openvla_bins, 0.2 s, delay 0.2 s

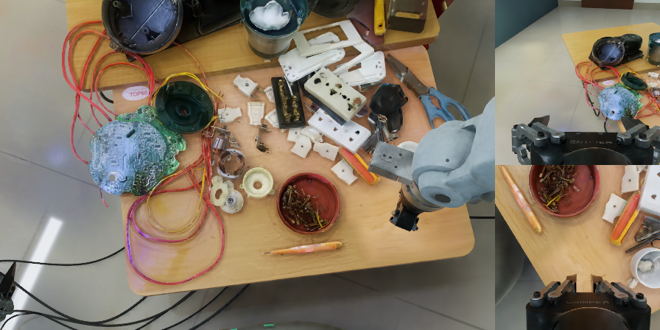R 250 84 1041, 1 29 96, 39 -88 26, 21. L -359 122 824, 7 -60 80, 99 12 0, 104. Camera 1073, 0 -29 -96

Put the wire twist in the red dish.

135 126 130 128 130 136 53 128 128 128 128 128 128 255
